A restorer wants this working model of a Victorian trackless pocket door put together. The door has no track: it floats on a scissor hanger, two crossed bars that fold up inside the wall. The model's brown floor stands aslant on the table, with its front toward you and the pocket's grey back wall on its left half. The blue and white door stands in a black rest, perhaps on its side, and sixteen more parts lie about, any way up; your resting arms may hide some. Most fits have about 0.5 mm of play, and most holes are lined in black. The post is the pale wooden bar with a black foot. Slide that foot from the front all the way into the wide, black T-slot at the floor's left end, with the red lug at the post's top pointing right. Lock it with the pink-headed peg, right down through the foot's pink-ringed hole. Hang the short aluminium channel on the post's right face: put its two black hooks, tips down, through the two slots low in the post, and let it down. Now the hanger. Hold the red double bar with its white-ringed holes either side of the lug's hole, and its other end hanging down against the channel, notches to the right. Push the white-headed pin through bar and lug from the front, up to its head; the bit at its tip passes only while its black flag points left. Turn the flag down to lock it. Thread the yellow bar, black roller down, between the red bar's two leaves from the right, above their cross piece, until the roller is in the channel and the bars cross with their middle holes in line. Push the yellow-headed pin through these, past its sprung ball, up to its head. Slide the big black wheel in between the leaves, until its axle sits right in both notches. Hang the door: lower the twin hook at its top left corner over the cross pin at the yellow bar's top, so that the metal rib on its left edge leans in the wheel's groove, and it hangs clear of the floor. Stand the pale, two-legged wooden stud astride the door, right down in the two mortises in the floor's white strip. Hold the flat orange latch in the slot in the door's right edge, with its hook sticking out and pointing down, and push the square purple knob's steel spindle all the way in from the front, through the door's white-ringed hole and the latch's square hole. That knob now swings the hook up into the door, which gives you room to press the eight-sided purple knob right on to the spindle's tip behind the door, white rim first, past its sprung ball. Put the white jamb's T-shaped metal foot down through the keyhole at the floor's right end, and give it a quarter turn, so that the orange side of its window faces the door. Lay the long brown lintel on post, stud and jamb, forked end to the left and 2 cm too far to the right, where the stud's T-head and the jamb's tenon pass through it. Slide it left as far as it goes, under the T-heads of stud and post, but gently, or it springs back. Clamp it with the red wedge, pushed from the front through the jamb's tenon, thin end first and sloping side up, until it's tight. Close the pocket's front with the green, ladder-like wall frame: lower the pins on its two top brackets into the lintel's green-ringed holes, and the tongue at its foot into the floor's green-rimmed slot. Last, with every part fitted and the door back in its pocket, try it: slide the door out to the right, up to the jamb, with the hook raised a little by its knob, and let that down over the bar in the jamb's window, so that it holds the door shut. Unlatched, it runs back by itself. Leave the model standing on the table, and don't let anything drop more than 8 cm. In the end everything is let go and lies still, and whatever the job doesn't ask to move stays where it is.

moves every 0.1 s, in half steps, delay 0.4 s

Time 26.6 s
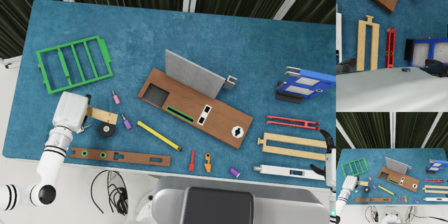C578 R610730273476581554508446584103e616666190 L437743306515597517522480595028e388658242

L550506512492516485490
L551510508490516485490
L562514511486516480490
L554512510490514485490
L555516504488514487490
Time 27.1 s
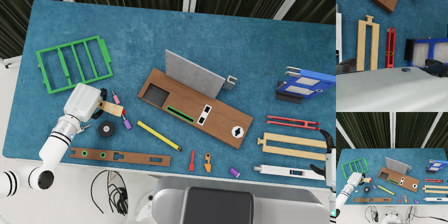C578 R610730273476581554508446584103e616666190 L450743310533594507531482593028e390658245

L563522503484514482490
L557518503486512486490
L554524498484512488490
L558528497482510484490
L556530495484510488490
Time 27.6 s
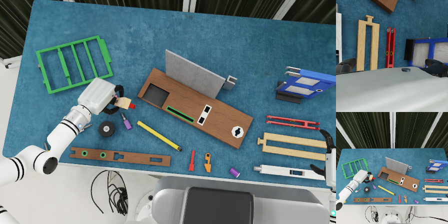C578 R610730273476581554508446584103e616666190 L464746313550586491538487591028e394662250

L534520494491506495490
L525518493494506497490
L526518495491504493490
L527520493491504495490
L523516493492504497490
